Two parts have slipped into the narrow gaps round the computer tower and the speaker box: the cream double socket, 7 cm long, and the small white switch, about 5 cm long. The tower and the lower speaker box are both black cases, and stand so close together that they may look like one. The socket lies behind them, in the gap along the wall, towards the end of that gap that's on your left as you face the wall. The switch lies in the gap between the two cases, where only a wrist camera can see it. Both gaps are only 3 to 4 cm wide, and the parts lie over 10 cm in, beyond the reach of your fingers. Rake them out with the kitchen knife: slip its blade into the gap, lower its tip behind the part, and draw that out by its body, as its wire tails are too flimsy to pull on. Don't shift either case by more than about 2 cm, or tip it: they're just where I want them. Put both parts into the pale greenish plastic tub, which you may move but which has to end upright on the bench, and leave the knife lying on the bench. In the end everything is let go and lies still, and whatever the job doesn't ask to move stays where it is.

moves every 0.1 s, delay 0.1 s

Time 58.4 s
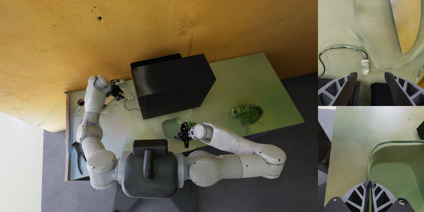C567 R518784312442582503487488598002e608692268 L430786394539591515463500593045e400730307

R485500495
R486500495
R486499495
R485499496
R485499496
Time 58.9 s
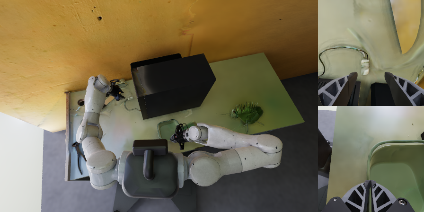C567 R511784310442582503488488599002e606689278 L430786394539591515463500593045e400730307

R486499496
R486499497e491490527
R485500497e489489529
R486500496
R486500495
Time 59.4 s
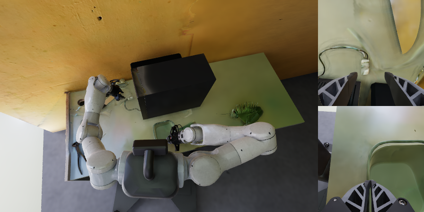C567 R504785308442582503488488598002e602685291 L430786394539591515463500593045e400730307

R485500496
R485500496e485493527
R485500496e483491528
R491500497
R490502498
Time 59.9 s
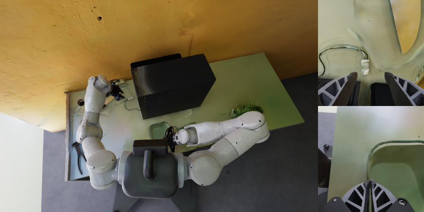C567 R497785306442582502487488598002e595684302 L430786394539591515463500593045e400730307

R488504498
R487505497e480497526
R487506498e476494528
R492505498
R493505499
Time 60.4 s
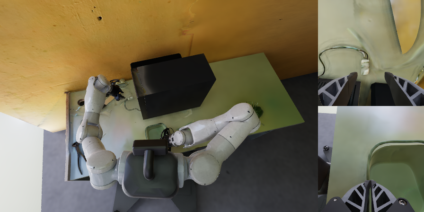C567 R491787304442582502487488598002e587684312 L430786394539591515463500593045e400730307

R492506500e482498517
R495504500500499501527e485495514
R500501500501499500527
R501500502501500500518
hold
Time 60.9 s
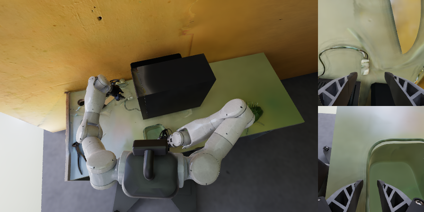C567 R489789303442581502487488598026e583683316 L430786394539591515463500593045e400730307

hold
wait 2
R502488503499500502500
R505477506497500505500
R515465513497501509500
R525458518496501511500e537471442
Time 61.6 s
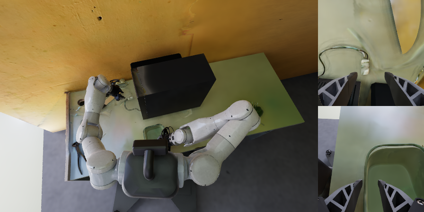C567 R491783304437578499486491599028e587679311 L430786394539591515463500593045e400730307

R522472516498502507500e526482455
R516488514501503503500
R513493507499501503500
R512493508499501503500
R512494508500502502500
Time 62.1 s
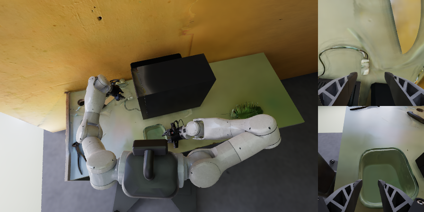C567 R500772310429570496489494599028e599672293 L430786394539591515463500593045e400730307

R512493507500502502500
R512493507499501503500
R513493508499501503500
R509496506
R508496506500501501500
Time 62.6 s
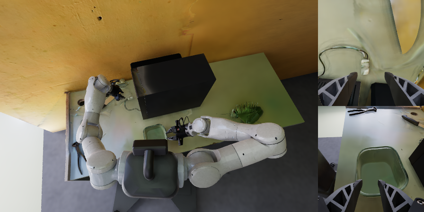C567 R505769313426567496490496599028e603672284 L430786394539591515463500593045e400730307

R510494505499501502500
R512493507499502503500
R512493507499502503500
R511494507
R510495506500501502500
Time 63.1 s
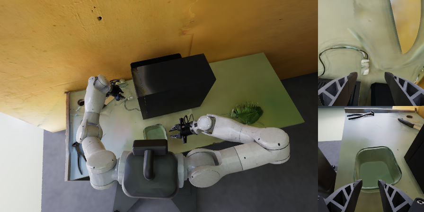C567 R510765315423564496492497600028e604671279 L430786394539591515463500593045e400730307

R509495505500501502500
R509496505499502502500
R508496504
R507497504499501501500
R506497503
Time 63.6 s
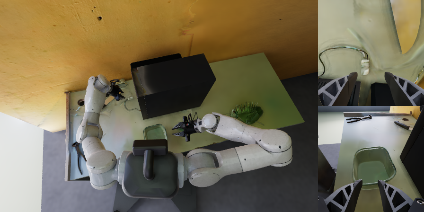C567 R514763317421561496494498600028e604669277 L430786394539591515463500593045e400730307

R506498503
R505498502500500501500
R504498502
R504498503499501501500
R504498503
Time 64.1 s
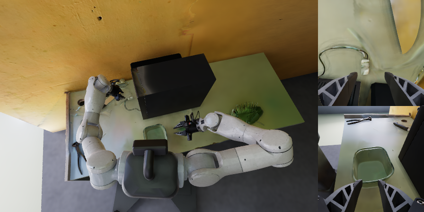C567 R517762318420560496494498600028e604668276 L430786394539591515463500593045e400730307

R504498502
R503498501500501501500
R503498502
R503499502
R503499502
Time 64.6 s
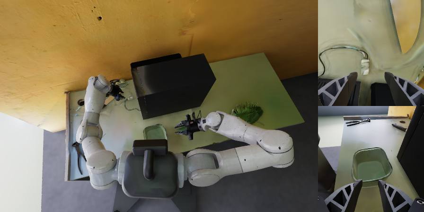C567 R518761319419559496495499600028e603667276 L430786394539591515463500593045e400730307

R502499501
R502499501499500501500
R503498501
R503499503
R502499502
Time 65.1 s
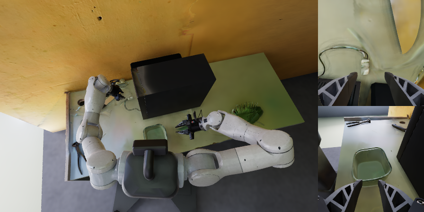C567 R519760319419558496494500600028e603667276 L430786394539591515463500593045e400730307

R502498502
R502498501500501501500
R502499501
hold
hold
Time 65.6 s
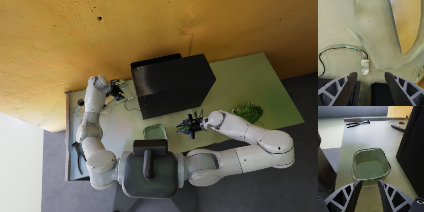C567 R520760320418557496495500600028e603667275 L430786394539591515463500593045e401730307

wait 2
L505504500500501500500
L510507500500502501500
L519514500499504502500
L525519500499505503500
L522521500499504503500
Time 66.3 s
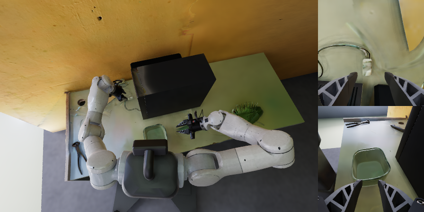C567 R520760320418557496495500600028e603666275 L435791394538592513467500594045e403731308

L516520500499503502500
L507517500
L502514500
L500510500
L501507499
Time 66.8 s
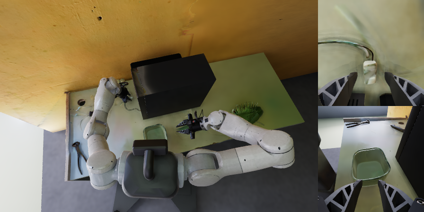C567 R520760320418557496495500600028e603666275 L440799394536593511470500595045e409732310

L501504500500501500460e497497501
L501502500500500500460e497497501
L498500501500500501470
L499500500500500500482
L500500500500500500482
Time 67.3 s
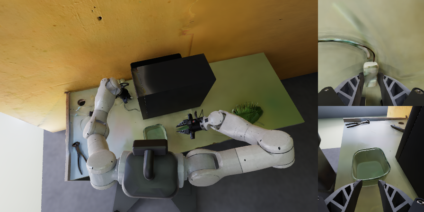C567 R520760320418557496495500600028e603666275 L441800394536593511470501596019e408732310

L500500500500500500482
L498493497501499499490
L496487494501498498490
L491476490502496496490
L490467487502494494490
L491472489502496496490
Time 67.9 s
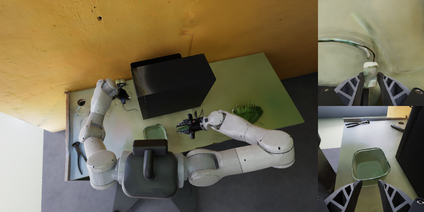C567 R520760320418557496495500600028e603666275 L438793390539591514465501594019e402733306

L496481492502498497490
L499491495
L498497499
hold
hold
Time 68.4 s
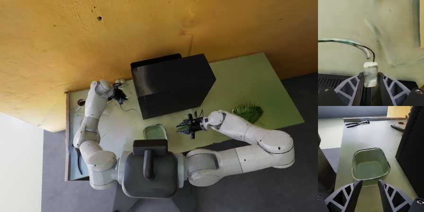C567 R520760320418557496495500600028e603666275 L436787388542589517462500593019e396734299

hold
L501499492
L500498485500501499490
L500497474500503499490
L500496467500503499490
L501496468501503499490
L500496468501503499490e490508472
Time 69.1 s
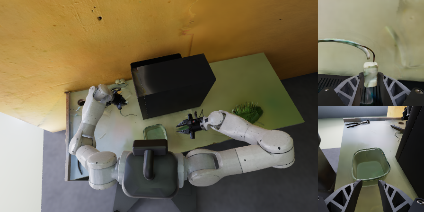C567 R520760320418557496495500600028e603666275 L436786376544588516465501594019e391735291

L500496466501503498490e491508471
L501496464501503498490
L500497478
L500497478500503499490
L500496470500503499490
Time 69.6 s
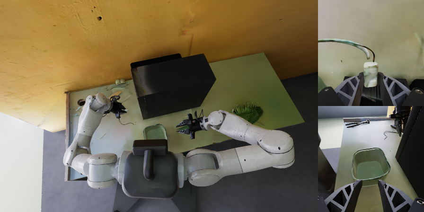C567 R520760320418557496495500600028e603666275 L437784361547587514470501595019e386737277

L499497465501503499490e494503468
L501498478e500505479
L502498477500503499490
L502496469501504499490
L501496464501504499490
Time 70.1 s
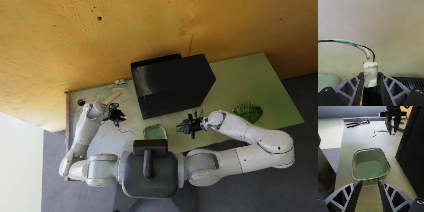C567 R520760320418557496495500600028e603666275 L437782346550586512475501597019e384737265

L501497478e501503480
L508497481500504499490e505505487
L517495475500506498490
L518495473500507498490
L522495478501508498490
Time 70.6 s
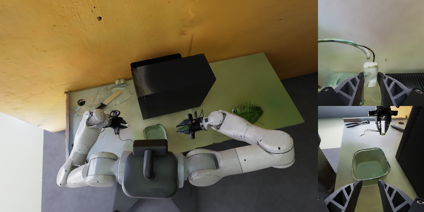C567 R520760320418557496495500600028e603666275 L442780333552585509483501598019e383737255

L528495480501509498490
L531495480500510498490
L519496488500506499490
L520496489500506499490
L527495485500508499490
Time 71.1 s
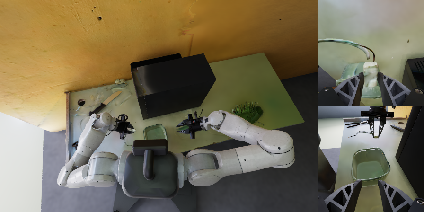C567 R520760320418557496495500600028e603666275 L454778324556583501497501600019e384738255

L532494482500510499490
L520496489501506499490
L521498493501504500490
L529500493500505501490e504502522
L536498491500507500490e506503528
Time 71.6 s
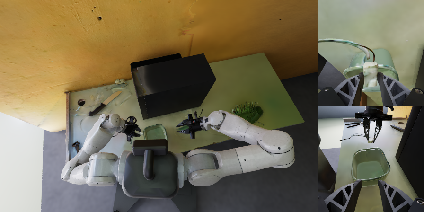C567 R520760320418557496495500600028e603666275 L467777318556583495508501600019e386741261

L533505495501505502490
L533511498501504502490
L525511499500503502490
L514520500e505502509
L508530500e501501500
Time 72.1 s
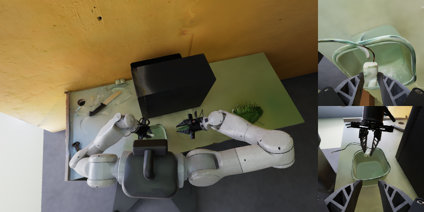C567 R520760320418557496495500600028e603666275 L483781317553584491516500599019e392745272

L504527499
L502524499
L501526500
L499521499
L500512499
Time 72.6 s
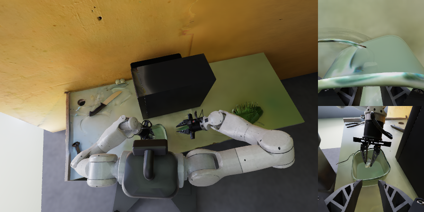C567 R520760320418557496495500600028e603666275 L484794317553585491516501599019e393746270

L501505500501500500514
L500502500501500500512
L500500500500501500509
hold
hold
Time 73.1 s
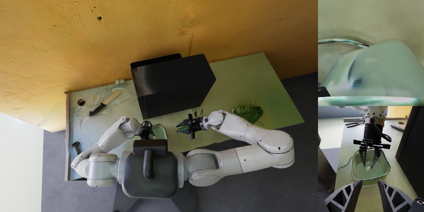C567 R520760320418557496495500600028e603666275 L484796317552585491517500599029e394746270

hold
L500495500
L500489500
L500475500
L500464501
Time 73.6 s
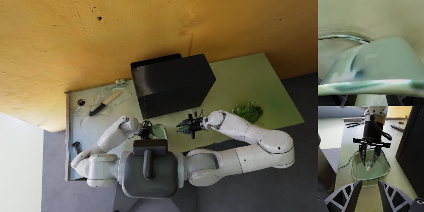C567 R520760320418557496495500600028e603666275 L484793316552585490517501599029e393746271

L501460502
L500461502
L500471502
L500481502
L500491500e495493507
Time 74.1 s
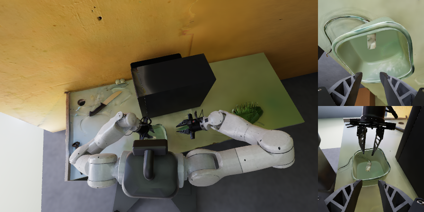C567 R520760320418557496495500600028e603666275 L485776317552585491517501599029e392743277

L500497501e495494504
hold
hold
hold
L491501499501500501500
L483502498502501503500
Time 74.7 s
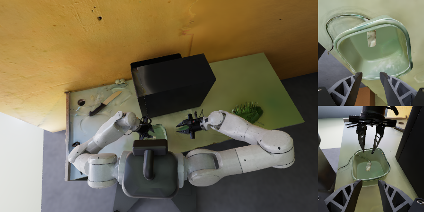C567 R520760320418557496495500600028e603666275 L484775317552585491517500599029e390741278

L474502497504503504500
L468502497505505504500
L468503497505505505500
L467503499505505506505
L466503502506505506505
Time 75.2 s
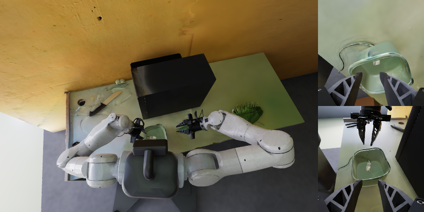C567 R520760320418557496495500600028e603666275 L469776315544589494524495597030e381733272

L467504504506505505500
L470504510506506506513
L471504518508507508513
L475503519507506507507
L476503520507506507517
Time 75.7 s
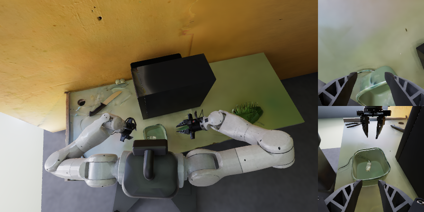C567 R520760320418557496495500600028e603666275 L453778320533594501536487592046e374723268

L475504524508507509516
L477503522507506508508
L478503523507506507516e496488507
L475504526508507508515e496487508
L477503524507506508508
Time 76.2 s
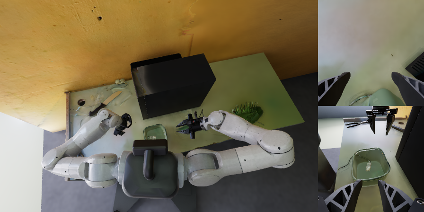C567 R520760320418557496495500600028e603666275 L440780331519598511550481585071e372719271

L483502526507506508508
L486502531508507508507
L490501527507506507500e503499513
L493501528507506507500e504499516
L495499534508507508500
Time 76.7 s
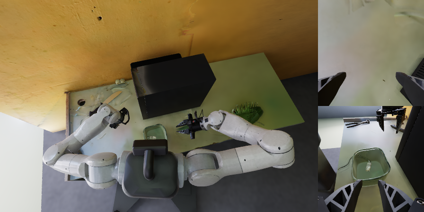C567 R520760320418557496495500600028e603666275 L432781345507597522562478575082e374719276

L497499532507506507500
L497500532507506507500
L496500534508507508500
L497500531507507507500e507499517
L497500532507507507500e507497518
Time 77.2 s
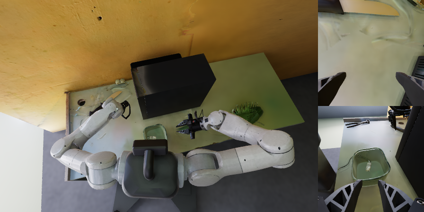C567 R520760320418557496495500600028e603666275 L429781363496593536575479563082e378723284

L496499536508507509500
L498500532507506508500
L497500531507506507500
L496500534507507508500
L497500532507506507500
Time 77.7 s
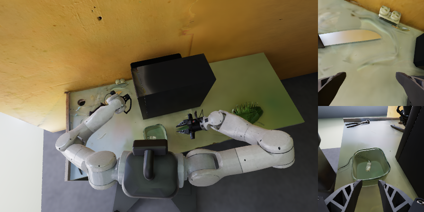C567 R520760320418557496495500600028e603666275 L427780380488586549585483550082e382723292

L497500532507506507500
L496501534507507508500
L497500531507506507500
L496502531507506507500
L496503534507507508500
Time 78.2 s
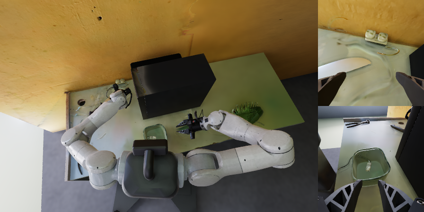C567 R520760320418557496495500600028e603666275 L425780398484577562592490537082e387724298

L495504531506506507500
L495507525505504506500
L495510521504503505500
L497510517503502503500
L496507514502501502500
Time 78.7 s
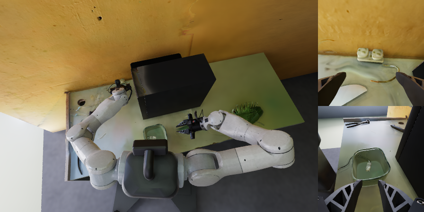C567 R520760320418557496495500600028e603666275 L423783412482568571596497527082e391725302

L497506511502502502500
L498504508
L499504505
L500503505501500501500
L499504505
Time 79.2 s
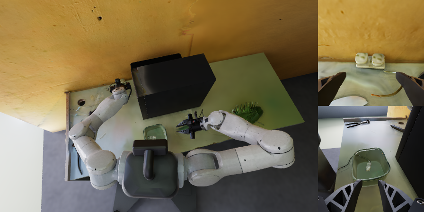C567 R520760320418557496495500600028e603666275 L421786416482566573597499525082e394726304

L500504505501501501500
L499503505
L499503504
L500502504
L500501502e503505499
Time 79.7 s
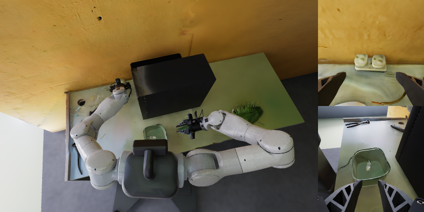C567 R520760320418557496495500600028e603666275 L421788418481565574597500524082e395726305

Le502505498
hold
hold
hold
L501502502
L500505504
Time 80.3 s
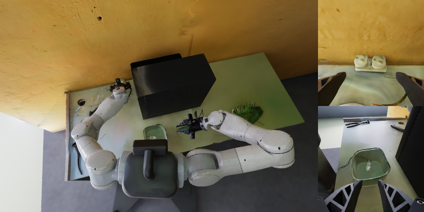C567 R520760320418557496495500600028e603666275 L421788419481565574597500524082e396728305

L498508507
L496510509
L496509508
L496508508
L497506508
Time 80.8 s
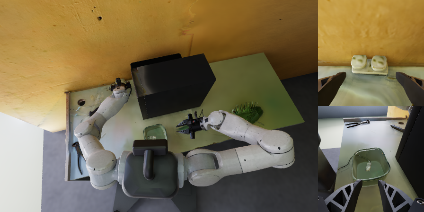C567 R520760320418557496495500600028e603666275 L420792422482565574597500524082e399728307

L496506508
L497506508
L497506507
L497506507
L496506508
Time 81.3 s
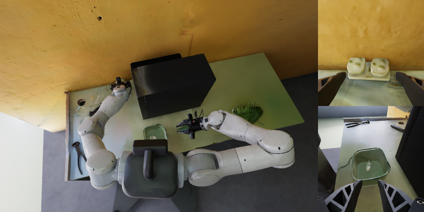C567 R520760320418557496495500600028e603666275 L419796426482565574597500524082e403729310

L497506508
L496506508
L497505506
L497503504
L498501502501500501460
